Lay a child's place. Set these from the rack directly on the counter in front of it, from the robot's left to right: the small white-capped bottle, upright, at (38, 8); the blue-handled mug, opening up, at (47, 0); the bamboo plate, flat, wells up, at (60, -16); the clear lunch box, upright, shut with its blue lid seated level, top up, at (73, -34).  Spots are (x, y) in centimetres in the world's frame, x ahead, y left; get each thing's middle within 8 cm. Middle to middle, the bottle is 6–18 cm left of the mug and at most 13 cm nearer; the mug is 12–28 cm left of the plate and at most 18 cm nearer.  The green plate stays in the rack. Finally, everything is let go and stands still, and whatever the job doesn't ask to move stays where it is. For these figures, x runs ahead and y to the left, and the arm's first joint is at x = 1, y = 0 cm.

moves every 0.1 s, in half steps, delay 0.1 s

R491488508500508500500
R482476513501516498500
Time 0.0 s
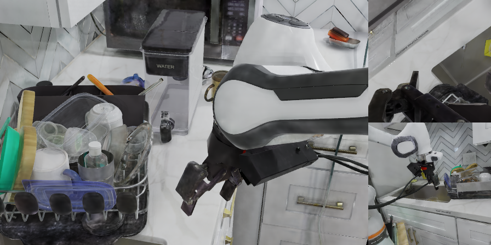C532 R509637400473596501425480437087e595550303

R457440534503540497500
R435408554506560493500
R412394575507576491500
R398396589507584490500
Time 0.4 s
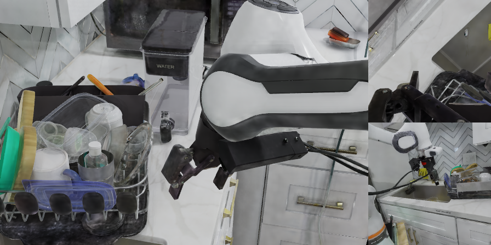C532 R503629403474596508414481452087e591549303

R385422605503588488489
R376448614501590488489
R365474624499590489481
R357488630499588489490
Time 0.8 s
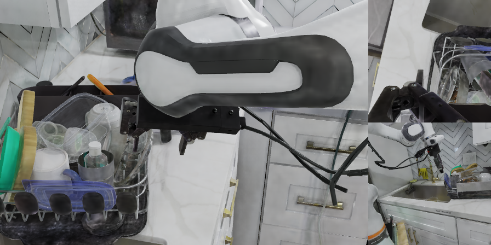C532 R485616417486596524401486499074e573544312

R350494632498588491482
R348492633500588492490
R359490624500580494486
R369490617501574498493
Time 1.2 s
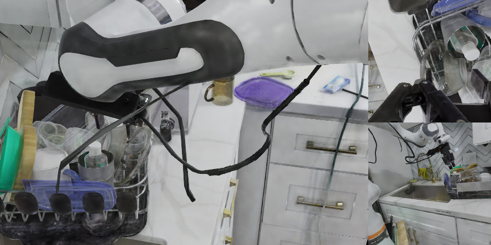C532 R464616432503596529408491539054e556544335

R400490594498558499493
R424492570498544499500
R453492543498526499500
R471488523498516499500
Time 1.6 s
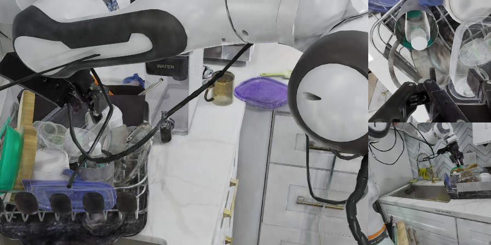C532 R453616444510596528420491560046e545550354

R485486510500510500500
R493484504501506498500
R498488501
R498490501
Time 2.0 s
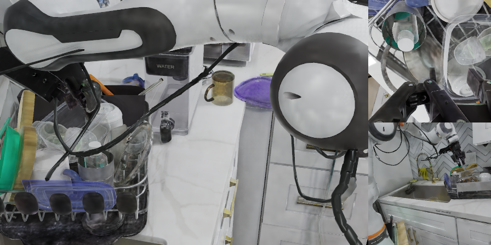C532 R451615445510596527422491562046e543552357

R498494501
hold
hold
hold
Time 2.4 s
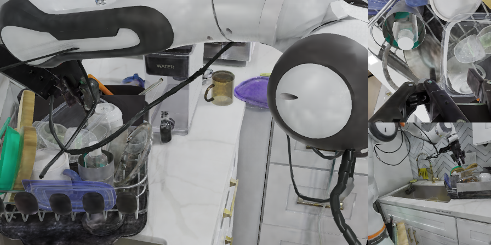C532 R451615445511596527423491563046e542552358

hold
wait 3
R503516505
R506532510
R507558519500498500492
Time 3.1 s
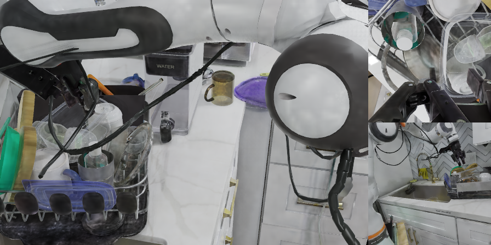C532 R451615445511596527423492563046e542553359

R509578526500496500492
R510584530501496502495
R513580529
R512564522
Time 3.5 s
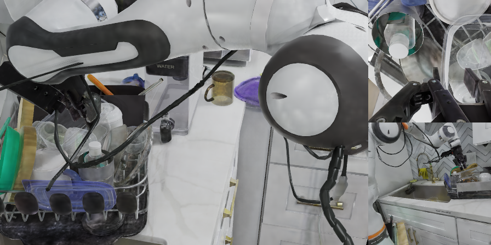C532 R451626449512596526422493562038e541554361

R512550518
R511530512
R508518509
R509508507503500503462
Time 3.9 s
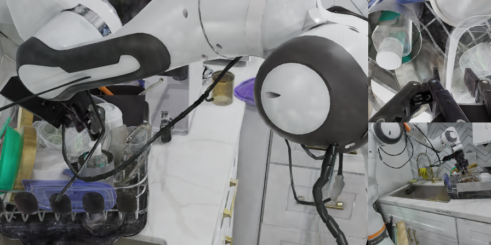C532 R452632450512596525422494562038e541555363

R507506506503500503462
R507506504503500503465
R507506504503500503475
R509504505503500503485
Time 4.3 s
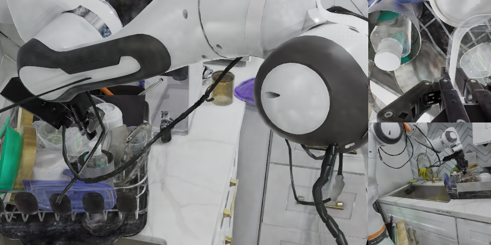C532 R451632451511596526422492562014e541555363

R512504501502500501486
R515502500502500501486
R513502499500500500486
R512502501
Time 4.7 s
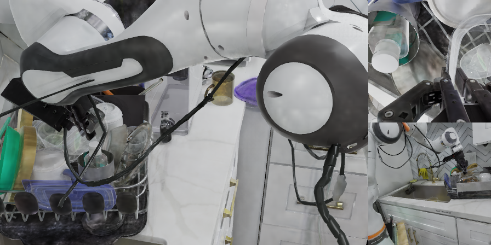C532 R451633451510596527421491561014e541554362

R510500501
hold
hold
hold
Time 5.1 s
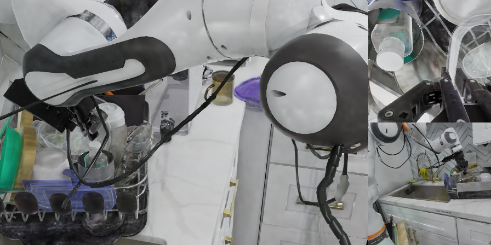C532 R453633451510596527422491561014e542554361

hold
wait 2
R508486502
R514472502
R526442503
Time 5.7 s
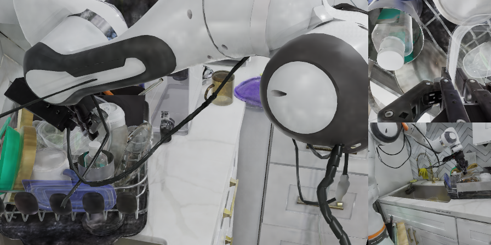C532 R453632451510596527422491562014e542554361

R539414503
R555398503
R562390503498494499490
R574402504495490503490
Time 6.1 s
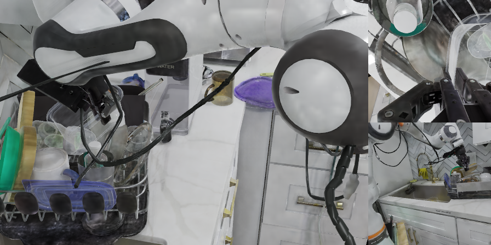C532 R462621454511596527423491563014e547551357

R585418508491486504490
R610432517488482505490
R624442523488480507490
R634446526488480507490
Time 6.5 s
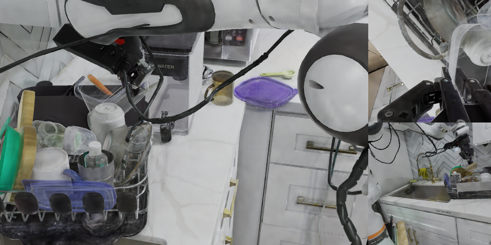C532 R480610460506597523420491560014e553547352

R634446526488478507490
R627452530488478507490
R619458536488478507490
R608472551488478507490
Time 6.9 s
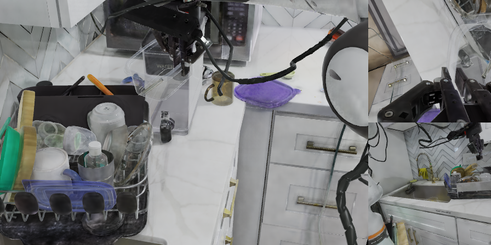C532 R502603467502598519417491555014e558545349

R598480565486478506490
R584490586485478508490
R573500608485478508490
R561516628487478509490
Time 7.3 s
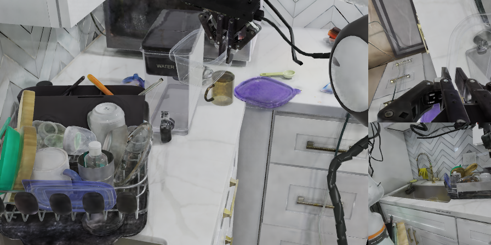C532 R527601478497599513414491550014e562547355

R554526638487478509490
R539546634488480507490
R527560626490482507490
R505584607490484506490
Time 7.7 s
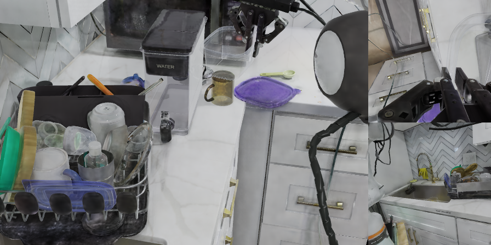C532 R541607495493599508411490545014e564554371

R489602588492486506490
R469624566495488505490
R456640552497490503490
R447650541501490502490
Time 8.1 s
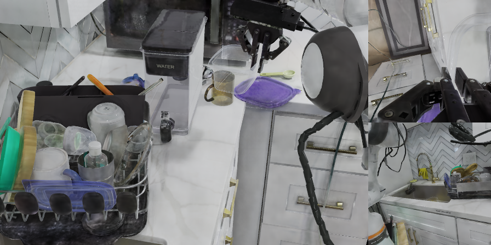C532 R544626505491600504410491543014e564563383

R441660531501492502490
R442648521501492502490
R444632515501492502490
R451594511502492501490
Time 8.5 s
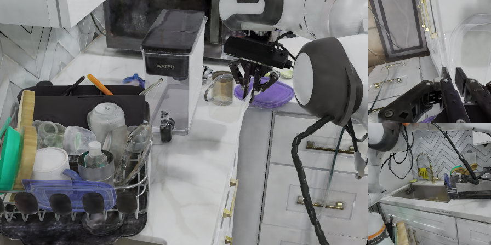C532 R541647509491600503410490542014e563568388

R456564508502492501490
R459530507502492501490
R461510506502492501490
R461502506502492501490
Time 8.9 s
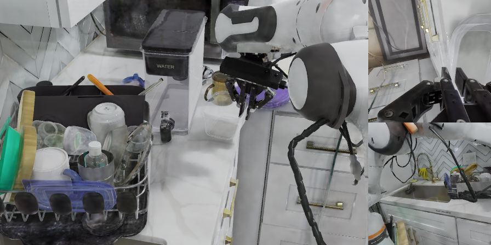C532 R540657510491600503410491542014e562570390

R461500506502494501490
R461500506502494501490
R461500506502494501490
R467500505502494501490
R477500506
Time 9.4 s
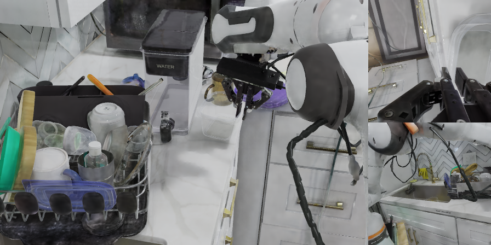C532 R536657509491600503409490540014e562570390

R491502508
R500502508
R504502507
R503502505
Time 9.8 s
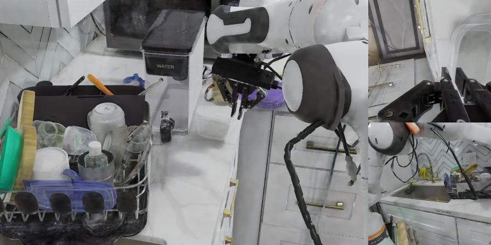C532 R535657510491600504409490539014e561571390

hold
hold
hold
R499500496
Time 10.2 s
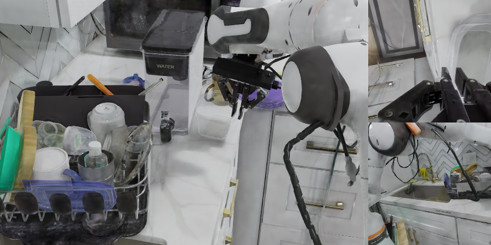C532 R535657511491599504409490539014e561572391

R499500496
R499500496
R499500496
R499500496
R499500496
R499510496
R499520496
R501528496
R501532496
R501526498
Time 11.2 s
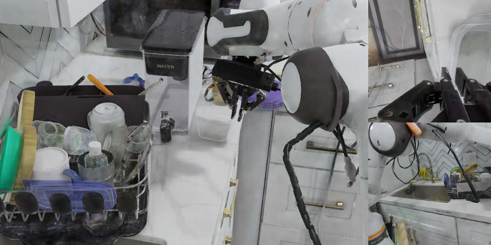C532 R535659510491600503409490539014e561572391

R500516500
R500508500504500501525
R500504500504500501525
R500504500504500501524
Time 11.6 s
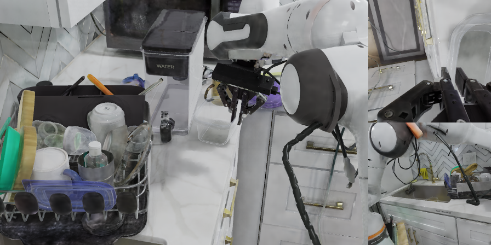C532 R535661511491600503409490539024e561573392

R501504498502500501515
R501502496500500500505
R502498494
R501496496
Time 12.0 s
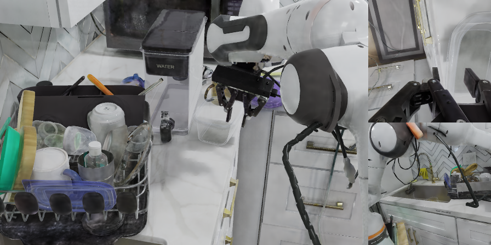C532 R535663511490599503409490539038e561573392

R501494496
R501494496
R501496496
R501498496
hold
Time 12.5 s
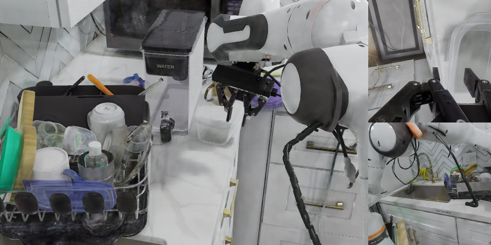C532 R535662511490599504409490539038e561572391

hold
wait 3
R502484501
R502468501
R501430498
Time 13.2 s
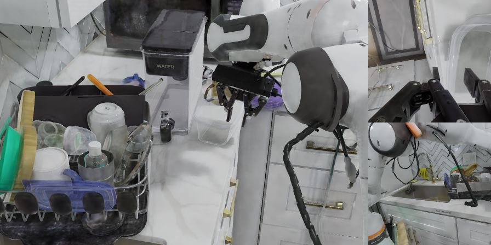C532 R535661510490599504409490539038e561571391

R497398495500498500500
R487376480498488499500
R479366465499480498500
R463366442497468495507
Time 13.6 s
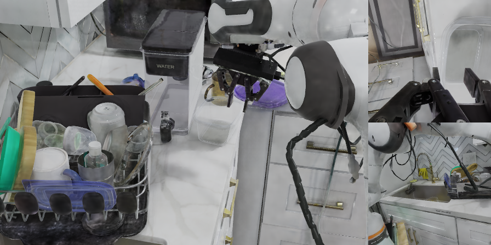C532 R534645508490599505407489535038e561567386

R451370424497458495507
R441380408498452491508
R437388401498450491500
R431412391499452489500
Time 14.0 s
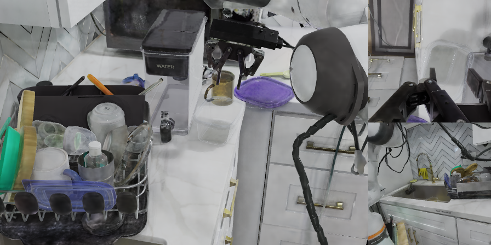C532 R524625497489599502401489513048e560560378

R428430388499454487500
R421456384499456487500
R413474382501458488500
R405492381501460488500
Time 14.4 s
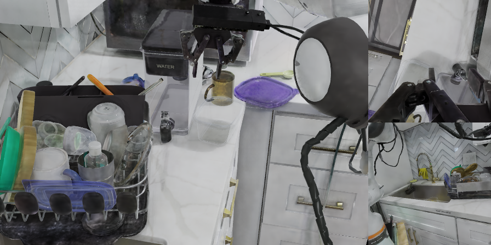C532 R508615480491600500401491489048e557553368

R401502380501460488500
R398506384503462488500
R397506388505462489500
R395504393507464491500
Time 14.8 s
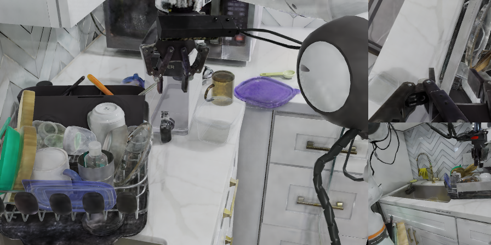C532 R490615460494600497406494468048e555549359

R394502397507464491500
R393502401507464491500
R392502405508464494500
R405500419508468494500
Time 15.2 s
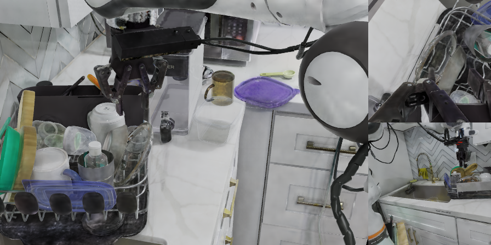C532 R471616441497600497414496450048e552547353

R415500432507472496500
R441498458507480496500
R460498480507486498500
R480496503505492497500
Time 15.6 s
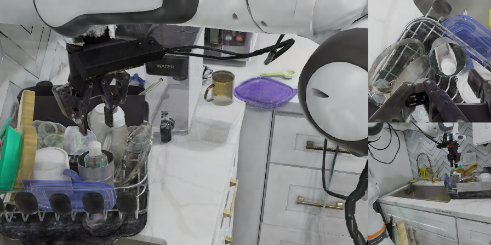C532 R459616429499600498421498439048e550547350

R494496515504496499500
R498496520
R498496522
R498496522
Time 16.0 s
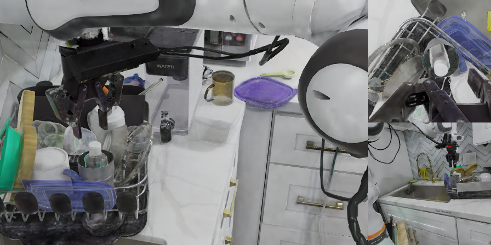C532 R458616428499600498422498437048e549547350

R498496522
R496496520
R496496515
R493498510
